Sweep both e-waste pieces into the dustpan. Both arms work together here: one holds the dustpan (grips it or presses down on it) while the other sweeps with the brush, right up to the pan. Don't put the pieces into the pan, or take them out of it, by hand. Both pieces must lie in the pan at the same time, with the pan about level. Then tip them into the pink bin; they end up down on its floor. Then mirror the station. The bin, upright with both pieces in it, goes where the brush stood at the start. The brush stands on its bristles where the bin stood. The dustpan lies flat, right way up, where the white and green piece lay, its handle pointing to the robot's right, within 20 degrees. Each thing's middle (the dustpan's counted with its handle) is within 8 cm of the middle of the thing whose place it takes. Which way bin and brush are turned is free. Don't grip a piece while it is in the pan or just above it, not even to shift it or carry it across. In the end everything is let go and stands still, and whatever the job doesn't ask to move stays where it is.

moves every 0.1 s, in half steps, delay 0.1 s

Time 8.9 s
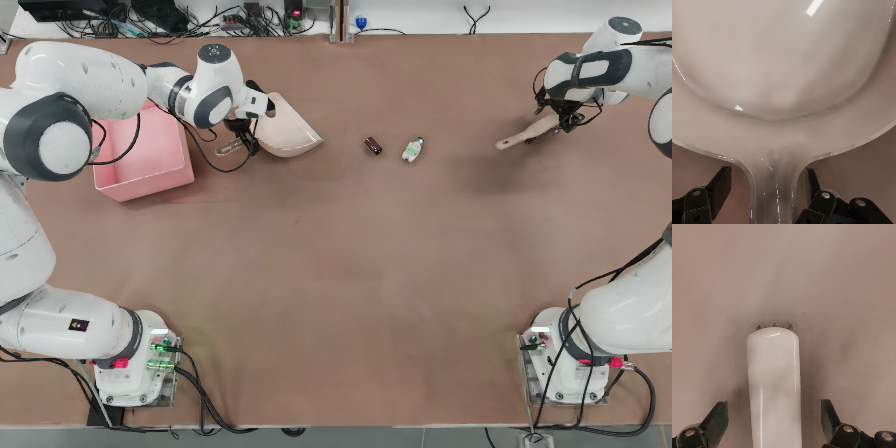C569 R649754425500600499553499415067e636616331 L428756405498600498564499423053e385617325

R501500497500500500460 L500500500500500500460
R501500497500500500460 L498500501500500500470
R499500498500500500461 L498500501500500500474
R499500498500500500461 L498498501500500500474
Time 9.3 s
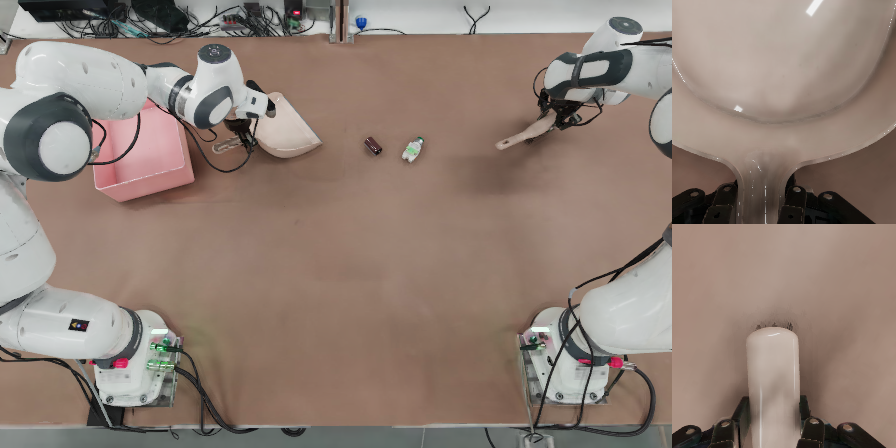C569 R649753425500600500553500415039e636616331 L428756405498600497564499423027e385617325

R500500500500500500461 L498498501500500500474
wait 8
R492474496500496500490 L507480500500504500490
R484450494501492502490 L513460498500508500490
R452432486504478502490 L537450497500522500490
R423424474506466506490 L556446494498534501490
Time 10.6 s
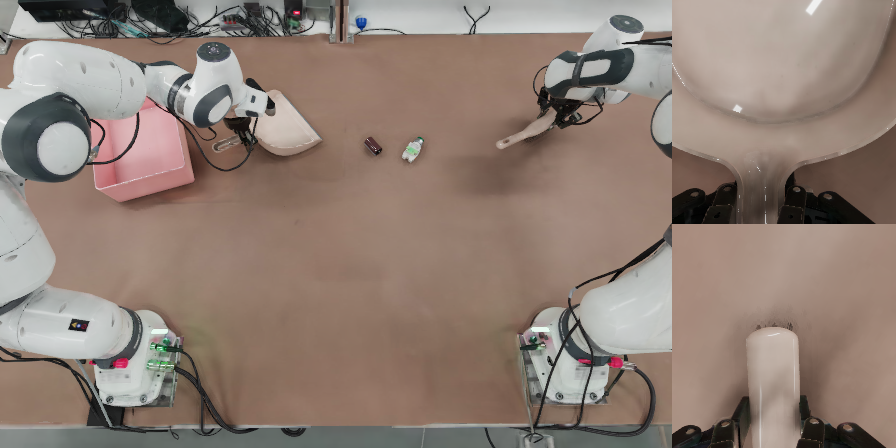C569 R648751426500600501555501417039e636615329 L429754405498600499564500423027e385616324

R390436460507454507490 L578458492497548502490
R370450452507446507490 L590474496497556502490
R362470450508440509490 L595492499497560502490
R358486452509438511490 L599506504496560501490
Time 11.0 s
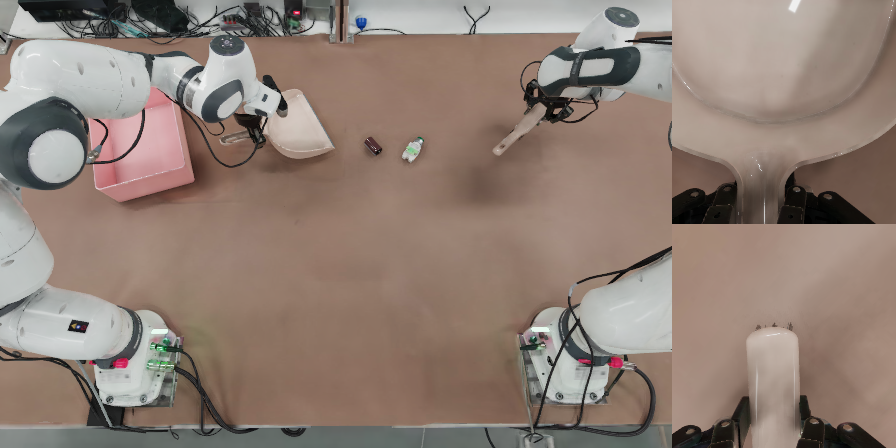C569 R632742422495600504573507432039e634609322 L439747403497600500546501411027e387614321

R359496456509438513490 L598516510496560501490
R358500459507440514490 L598526514494560499490
R359498461505440516490 L588528517494552499490
R359496464504442517490 L576528517494544499490
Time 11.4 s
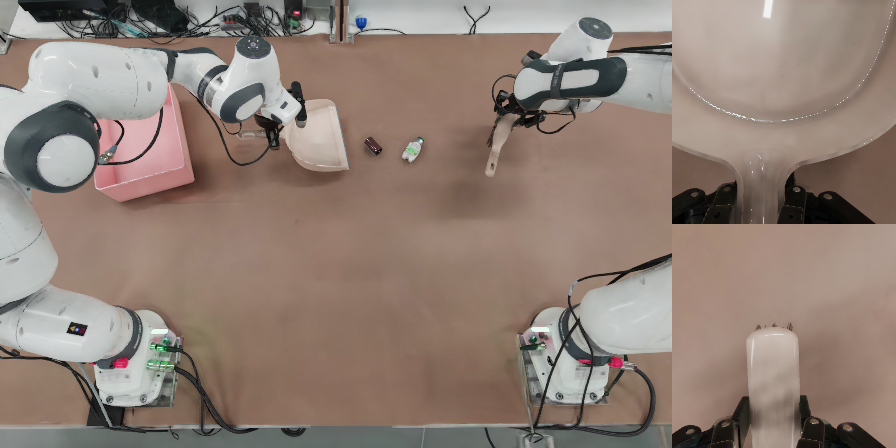C569 R610741415488599505591513461039e631606317 L452746402496600501520502402027e391617323

R364494468504444517490 L551524516494530499490
R369494469502446518490 L533518517496518501490
R393494475501456516490 L517514515496512501490
R413498481499466513490 L512512514496508501490
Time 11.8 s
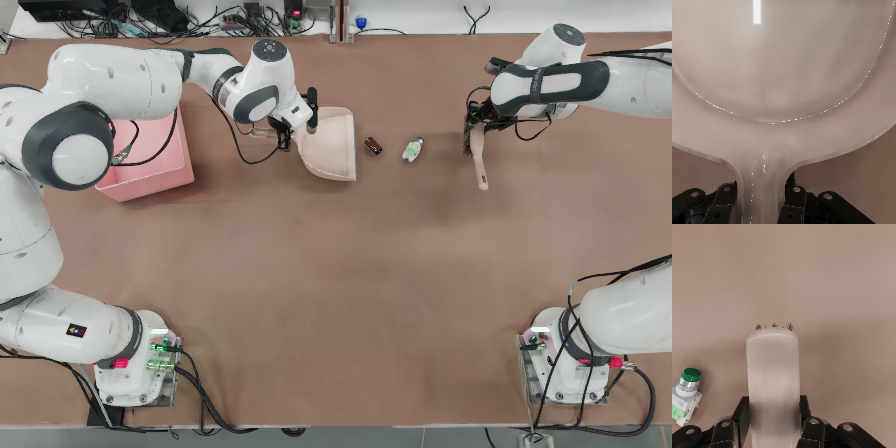C569 R589740409479598503597521492039e629605316 L458748402497600501507501400027e393620325

R447500489497480509490 L510510512497508499490
R470502498496492508490 L510512512497506499490
R483502504494498506490 L510512512497506499490
R489504505496500505490 L510512512496506498490
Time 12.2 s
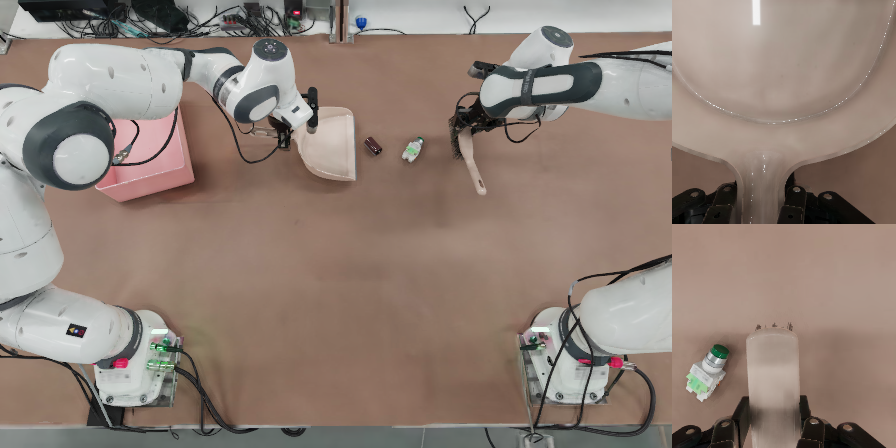C569 R582740407477597501597523504039e628605316 L458748402496600501506501400027e393620325

R490504507496502505490 L510512512496506498490
R488504508496502505490 L510512512496506498490
R488504508496502505490 L510512512496506498490
R488504508496502505490 L510512512496506498490
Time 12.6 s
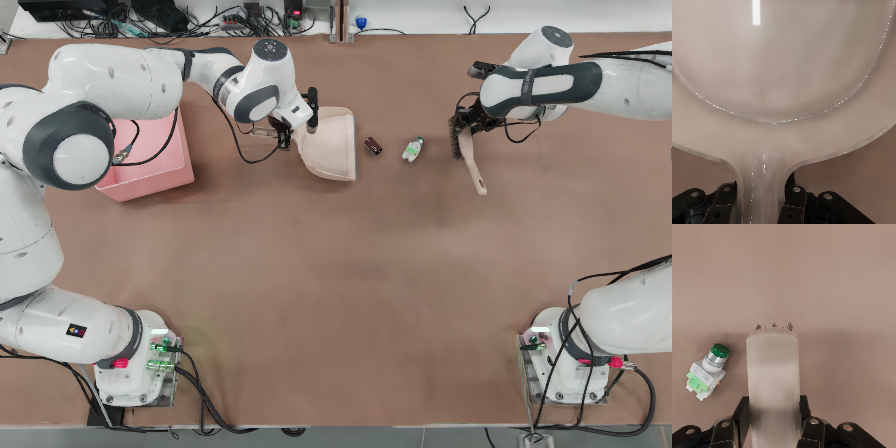C569 R582740407477597501597523505039e628605316 L458748403496600501506501400027e393620325

R488504508496504505490 L509512511496504501490
R488504508494504506490 L509510506
R488504508494504506490 L508506504
R490504507496504505490 L506502501
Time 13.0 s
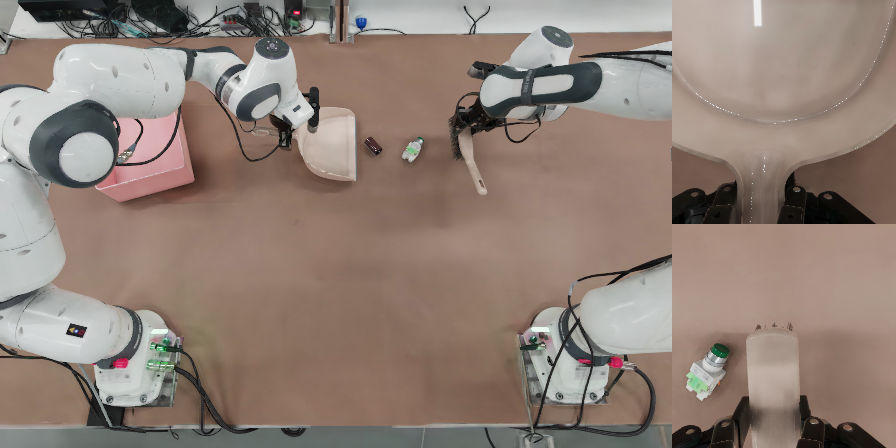C569 R582740407476597501597523505039e628605316 L459749404497600500504500400027e394622327

R490504507496502505490
R490504507495502503490
R490504507495502503490
R490504507495502503490
R490504507495502503490
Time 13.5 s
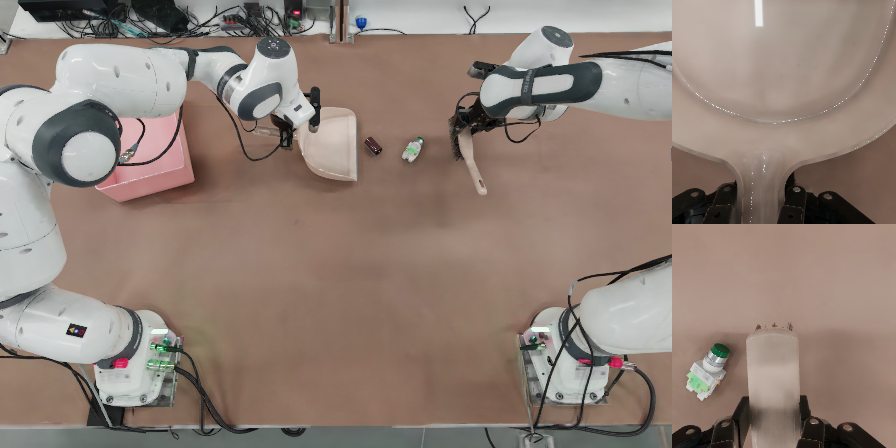C569 R582740407476597501597524505039e628605316 L460749404496600499504499400027e394623327

R490504507495502503490
R489502509496504505490
R491502511496504505490
R492504510
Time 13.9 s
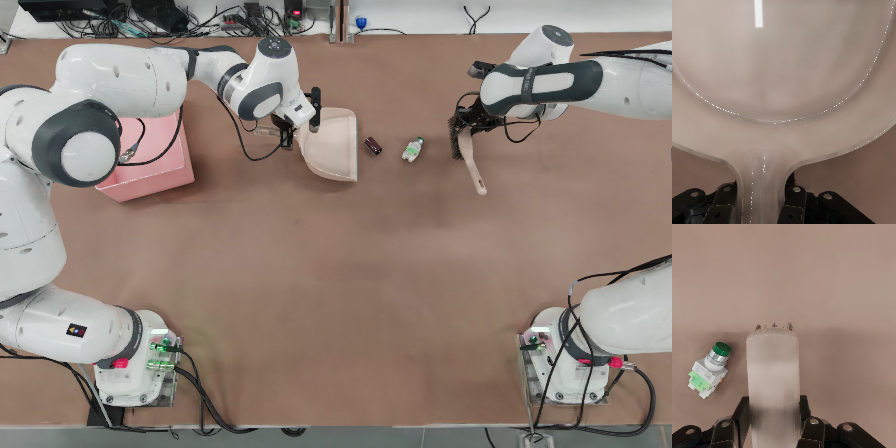C569 R582739406476597500597524503039e628605316 L460749404496600499504499400027e394623327

R493508507
R493508507
R493508507
R493508507
R493506507
R487528506 L506508498499500506490
R482548505 L514514496499500513490
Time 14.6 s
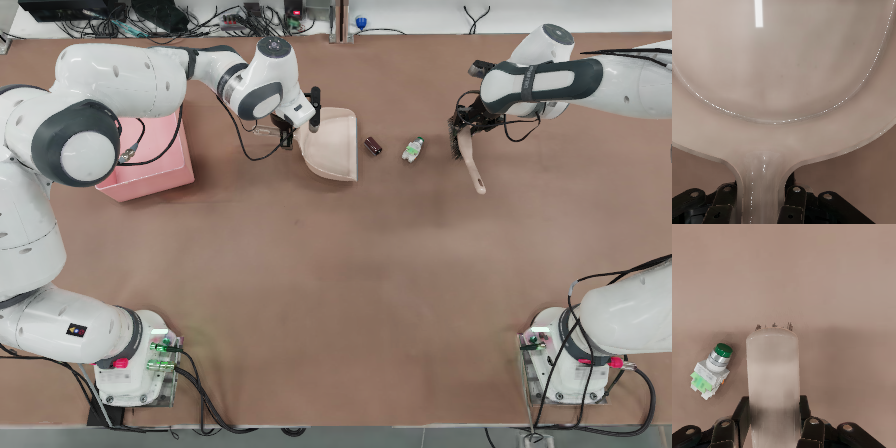C569 R581739407475597499597525503039e628606317 L460749404496600499504499400027e394623328

R474568505 L515522497500500512490
R468578506 L519530500502498511490
R465568509 L514532503503496508490
R464554511 L506532506503494505490
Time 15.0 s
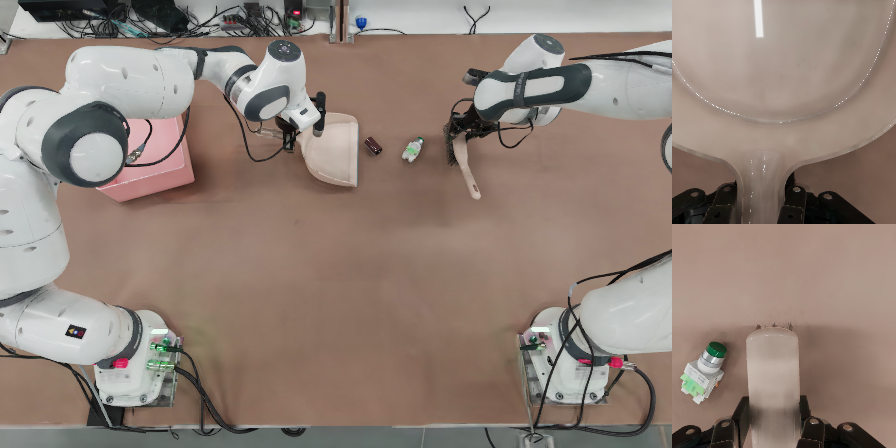C569 R579747405475597498597525503039e627608320 L461752403492600498501498400027e396625329

R459536515 L501522509502494503490
R455526515 L500512507504494502490
R442516514 L502506506504494502490
R431512512 L502504506505494504490
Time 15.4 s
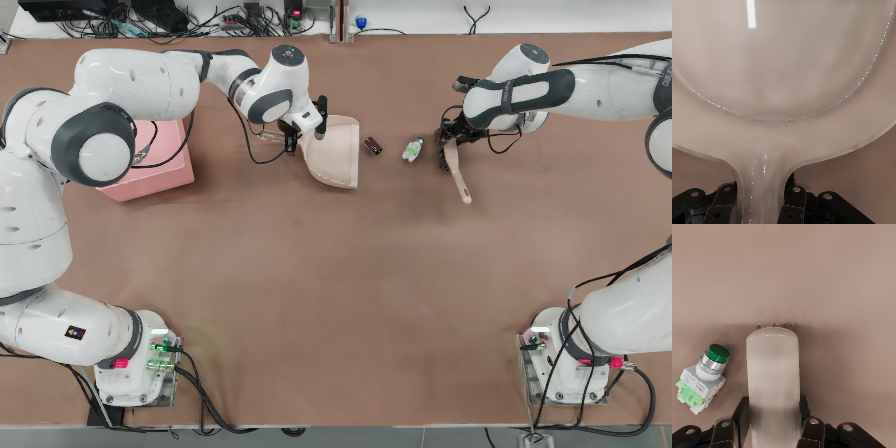C569 R574752405474597497596526504039e625612324 L461755403491600497501497400027e397627330

R423510510 L502504506505494504490
R418510511503506498490 L502504506505494504490
R420510510503506498490 L501504504503494505490
R421512511502504496490 L501504504503494505490
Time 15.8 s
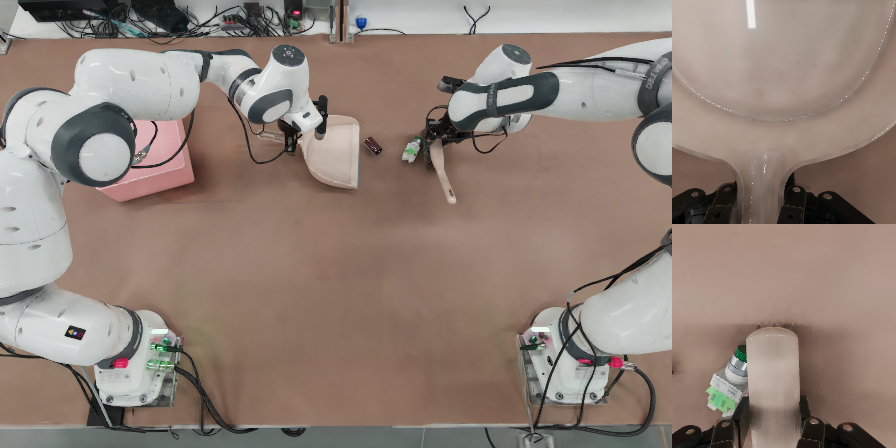C569 R563752405473596497596527504039e621613325 L461755403491600498501498400027e397627330

R424514512 L501504504503494505490
R425514513502504496490 L501504504502494503490
R427514512502504496490 L499506503502494503490
R427514512502504496490 L499506503502496503490
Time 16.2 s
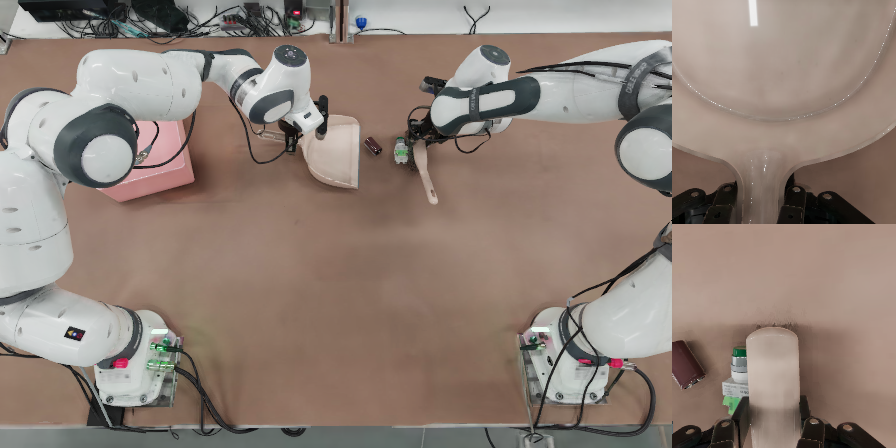C569 R551752404473596498596527504039e616615326 L461754403490599498502498400027e398627330

R427514512501504494490 L499506503502496503490
R426514511501504494490 L499504503502496503490
R424514512501504494490 L499504503502496503490
R423514510 L499504503502496503490
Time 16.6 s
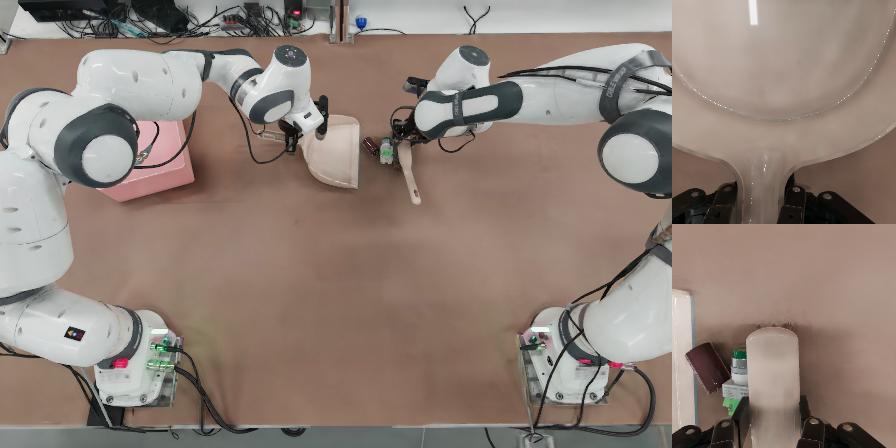C569 R540752404473596498596527504039e612618327 L461755403489599498502498400027e398627330

R423514510 L499504503502496503490
R423514510 L499504503502496503490
R428514511 L499504503502496503490
R431514512 L501504502
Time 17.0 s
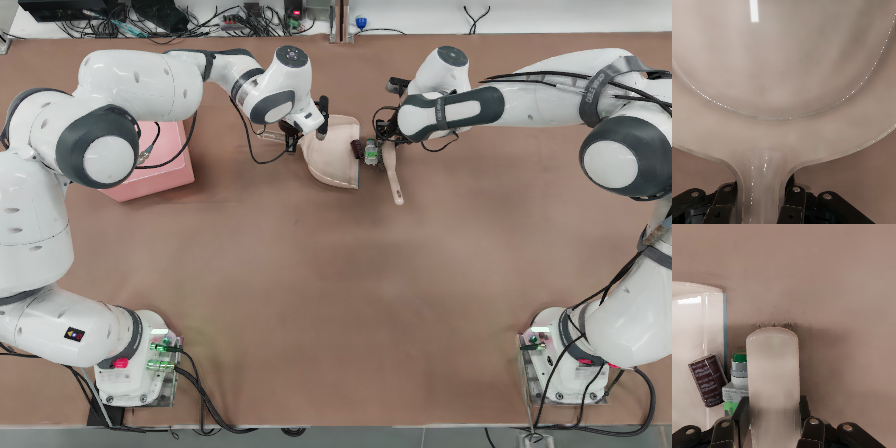C569 R529752403473596498596527504039e607621328 L461755403488599499502499400027e398627330

R454514514
R464512511 L506502501
R468512509 L509502499
R469512508 L511500498
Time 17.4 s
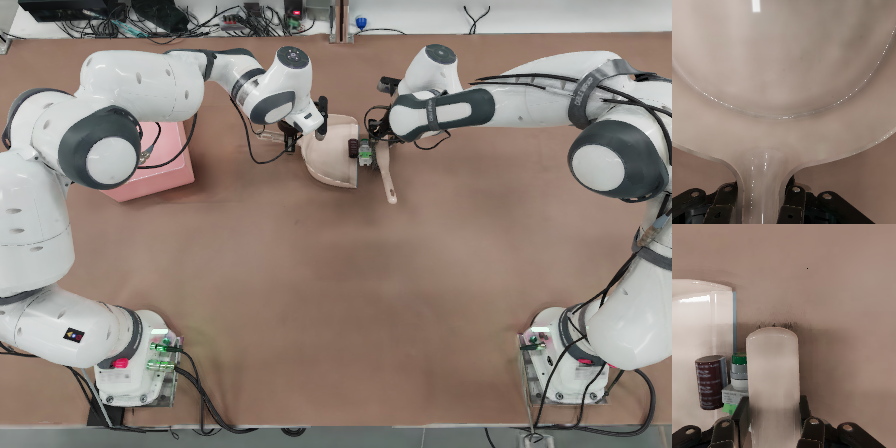C569 R526752404474597497597526504039e604623328 L460755404487599499503499400026e399628329

R469512508 L511500498
R469512508 L511500498
R469512508 L511500498
R469512508 L511500498
R469512508 L511500498
R469512508 L511500498
R462498508 L511500498
R455484508 L511500498
R449470507 L511500498
R443460509503504501490 L511500498500498500490
R449456507506506501490 L511500498
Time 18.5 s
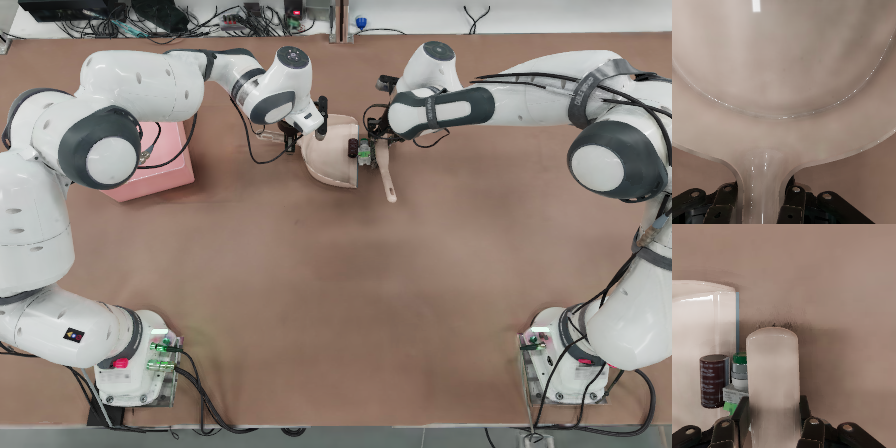C569 R525750404475597496597525505039e604623328 L460755404487599499503499400026e399628329

R459456503506506501490 L511500498
R500468500503506501490 L511502498
R547482498 L506502498
R587488498
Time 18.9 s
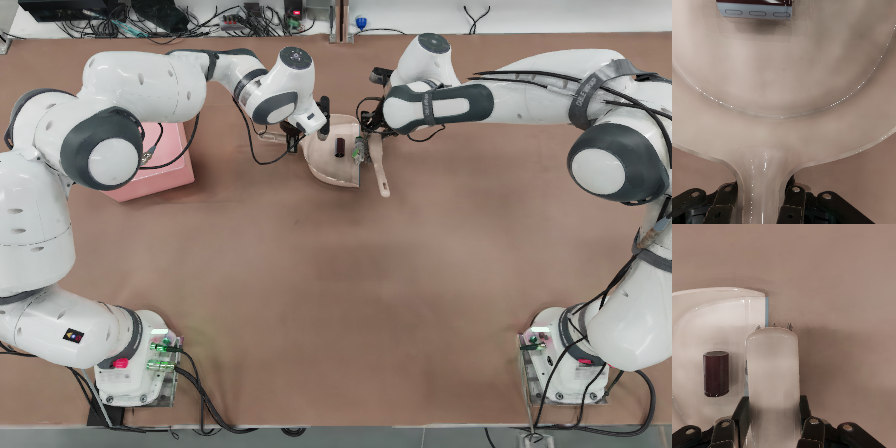C569 R521745406474596498596527505039e604622327 L462755403486599499504500400026e400628329

R612490496 L492500503
R602498491 L491498501
R581506485 L489498502
R542524480 L489498502
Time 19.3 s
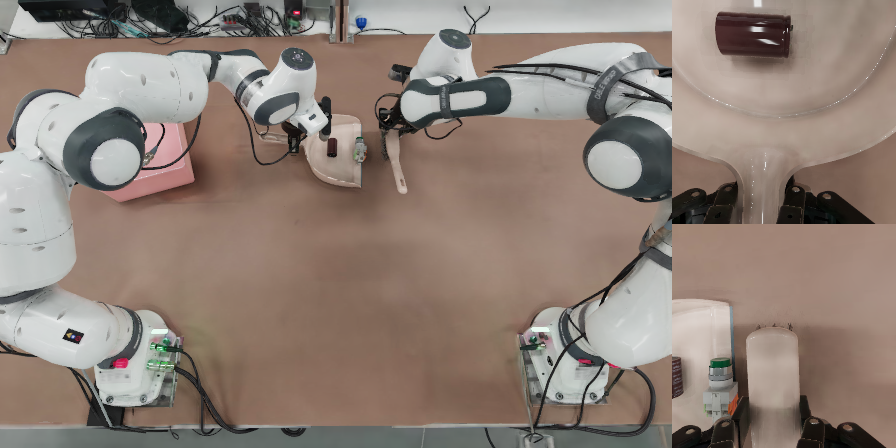C569 R534746408475597498597525503039e608619327 L462755403487599499504500400026e400628330

R510542479 L489498502
R488542482 L489498502
R475538488 L489498502499502503490
R458532494 L489498502
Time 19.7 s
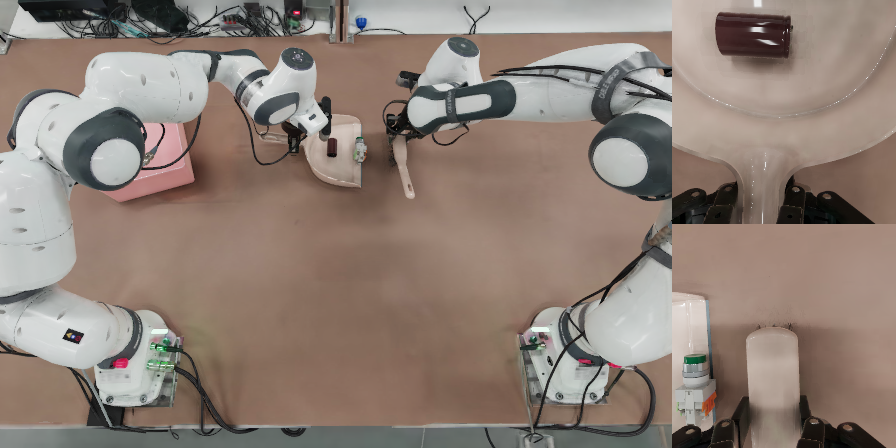C569 R538750406476597498597524503039e609619327 L462755403487599499504500400026e400628330

R446526497 L489498502
R426518501 L489496502
R415512506 L489496502
R415510508 L489496502
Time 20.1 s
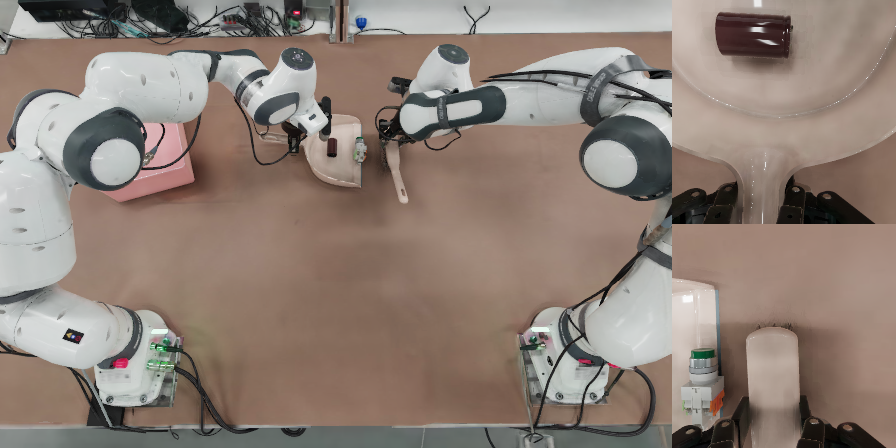C569 R532752404475597497597525505039e607621328 L462755403487599499504500400026e400628330

R420510510 L489496502
R433510511 L488496500
R443508511502504496490 L489498502
R447506511502504496490 L491498501
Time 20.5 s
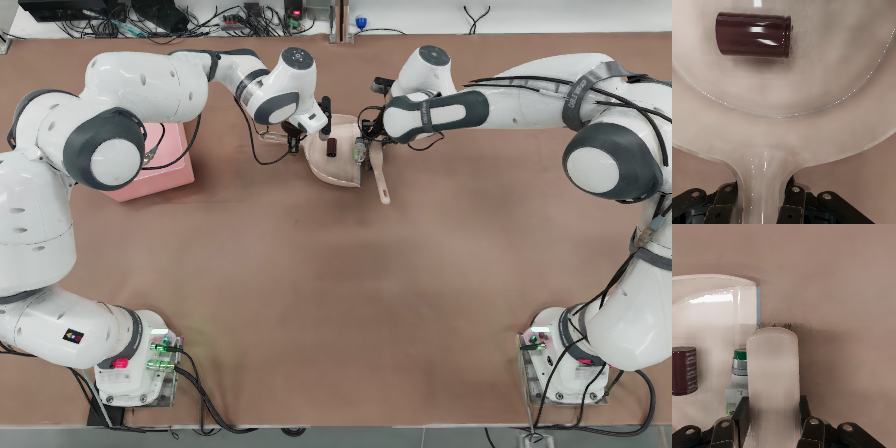C569 R520752403473596498596527505039e602624328 L462755403486599499505500400026e400628330

R447506511502504496490 L493498500
R444504510501504494490 L493498500
R442506510501504494490 L493498500499502503490
R466498513503504493490 L493498500
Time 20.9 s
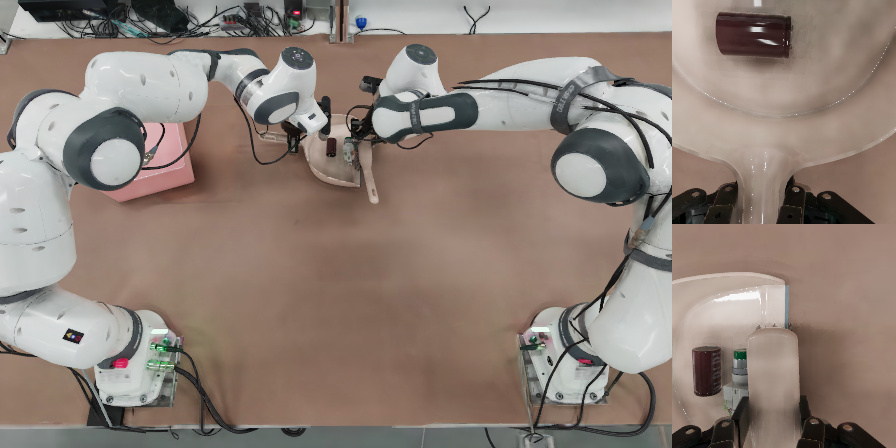C569 R512750403472596497596528504039e599627328 L462755403486599499505500400026e400629330

R490492514503504493490 L494498499
R533476514503504493490
R566460514503506493490
R592442509501504494490
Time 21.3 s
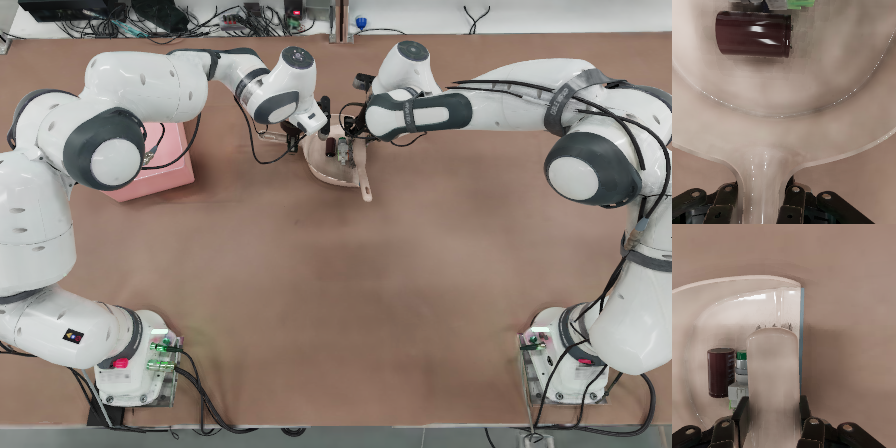C569 R510749404472596498596528504039e598627328 L461755404485599499505500400026e400629330

R608428501
R606430490
R591438481
R559460473
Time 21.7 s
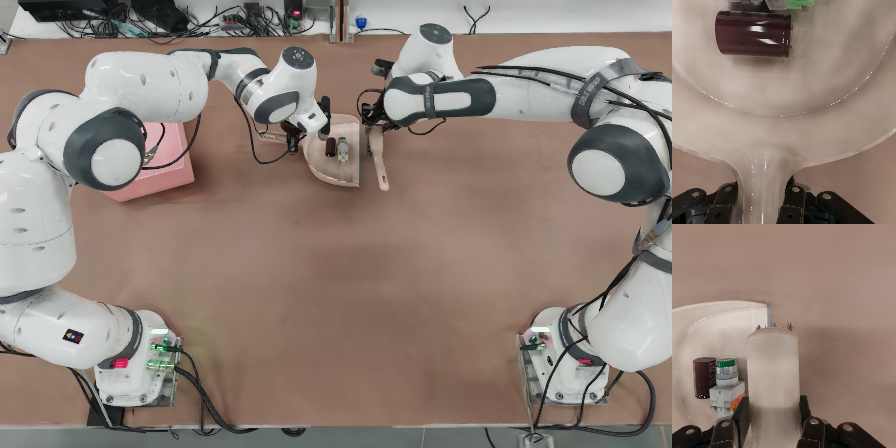C569 R522740409474597499597526502039e604621326 L461755404485599499504500400026e400629330

R532480472
R514494474
R507500478
R506500484
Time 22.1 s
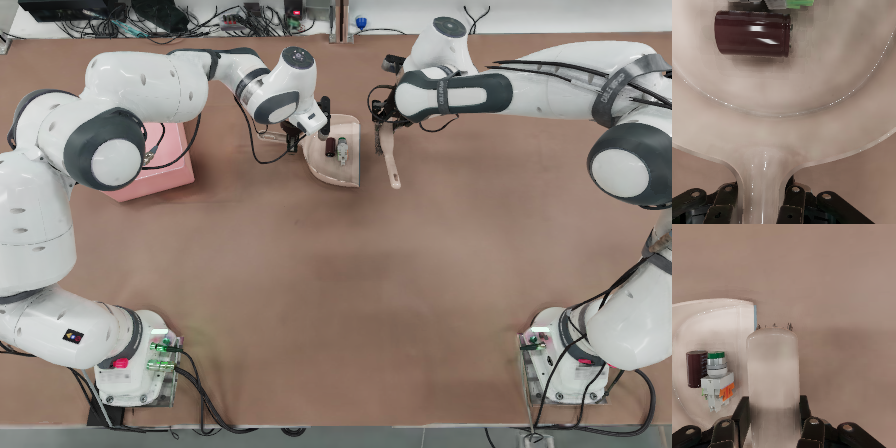C569 R527737407475597499597525503039e607617323 L461755404485599499504500400026e400629330

R506496487
R505494489
R504492492
R504492495
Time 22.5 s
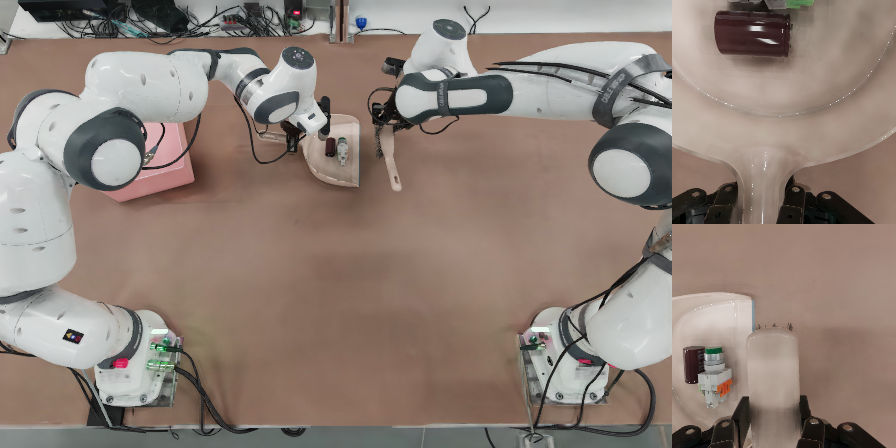C569 R528737406475597498597525503039e607616323 L461755404485599499504500400026e400629330

R502494496
R503496498
R503496498
R502496499
R501494497
R501494497
R501494497
R502494499
R502494499
R502496499
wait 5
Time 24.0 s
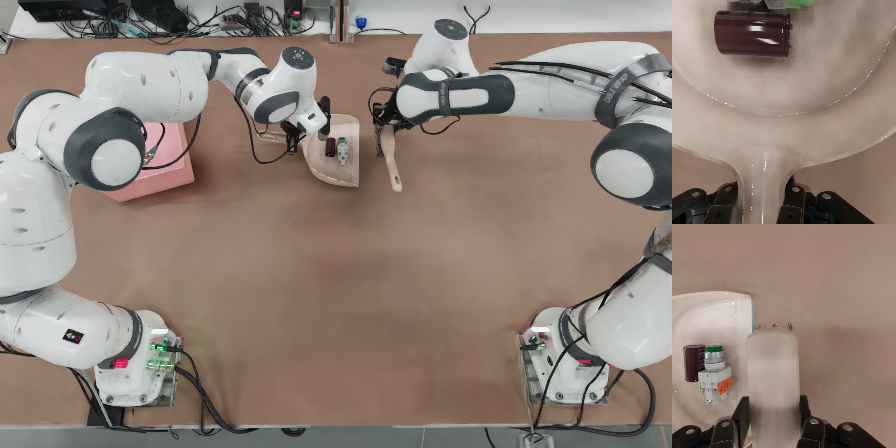C569 R528737405475597498597525503039e607616323 L461755404485599499504500400026e400629330

hold
hold
hold
hold
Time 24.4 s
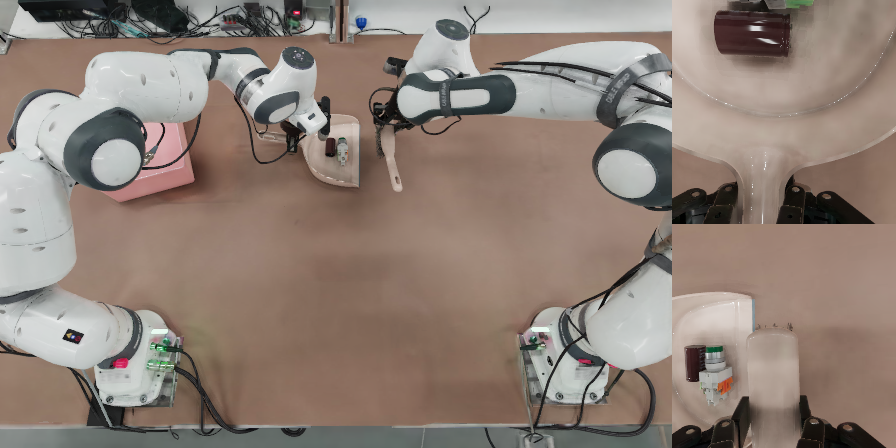C569 R528736405475597499597525503039e608616323 L461755404485599499504500400026e400628329

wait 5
L487480502500500488490
L471462500500500478490
L469442501501498461490
L474426500501496447490
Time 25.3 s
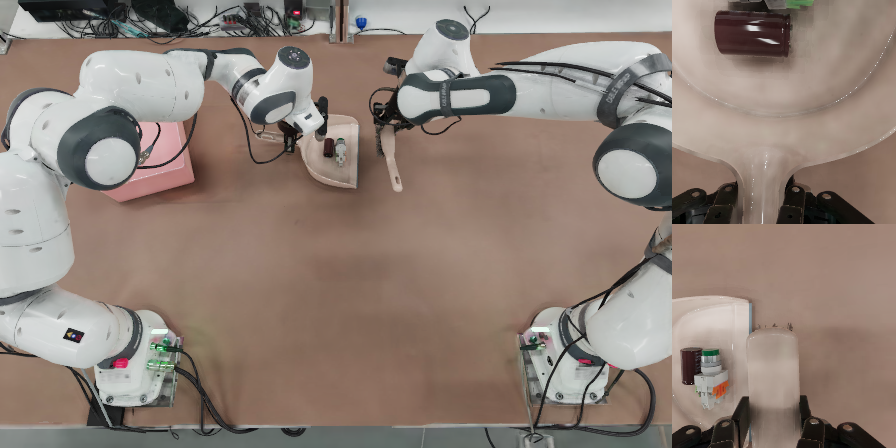C569 R528736405475597499597525503039e608615322 L459754403488599499502499400026e398626328

L478420500501494451490
L484420498502494463490
L475432495502494477490
L471442493502492484490
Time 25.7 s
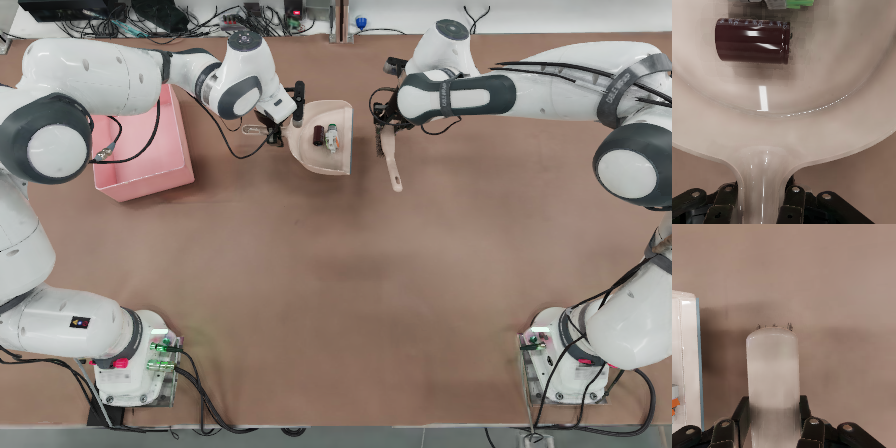C569 R528736405475597499597525503039e608615322 L453744403507600499502499400026e386617324

L441450494502490489490
L408452496501488490490
R475502480501500497490 L379452498502488492490
R453504461 L361450500503486491490
